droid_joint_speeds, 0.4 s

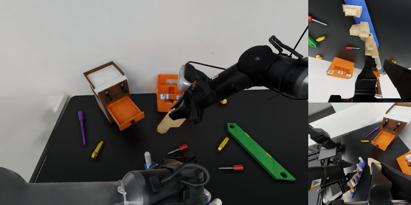R joints 26 96 -76 49 59 -70, 296 -4 268, -1 73 -68, 96 -19 -21, 13. L joints -72 99 -62 33 59 63, 192 21 154, 46 11 -88, -36 93 -7, 42. Camera 27 36 628, 65 3 -76, -1 -100 -4

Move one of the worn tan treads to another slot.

[0.00, 0.00, 0.00, 0.00, 0.00, 0.00, 0.93, 0.01, 0.07, 0.02, 0.04, -0.05, -0.01, 0.58]
